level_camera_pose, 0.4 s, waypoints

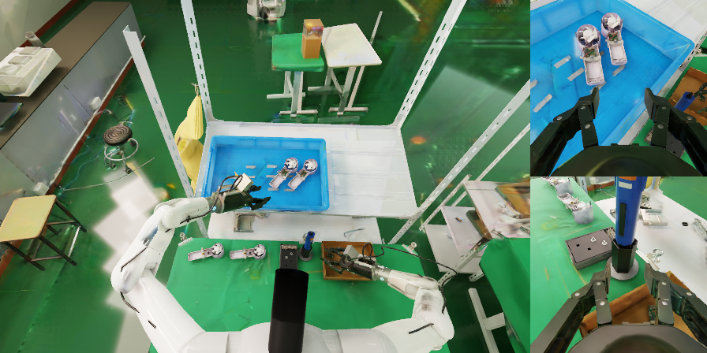R 281 1227 531, -74 44 51, 55 -5 84, 44. L 0 936 666, 68 50 53, 61 1 -79, 59. Camera 1335, 0 78 63, 100 -1 0
R570807383426544551555495584044 L500734417568550553561501421059

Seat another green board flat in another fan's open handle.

R581807380431561540541488590045 L488737392580545540547495412060
